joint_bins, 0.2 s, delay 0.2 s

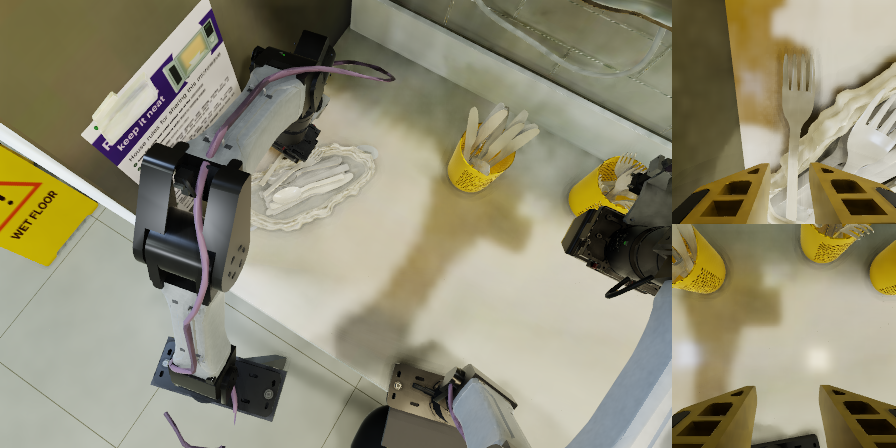R joints -22 72 78 -77 -4 -10, 219 -316 229, 31 -12 -94, -38 -93 -1, 38. L joints -4 120 93 -61 -13 10, 403 128 56, 9 21 -97, -39 -89 -23, 23. Camera 63 12 760, 28 1 -96, 9 -100 1

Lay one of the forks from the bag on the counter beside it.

128 128 128 128 128 128 106 128 129 126 132 128 128 59
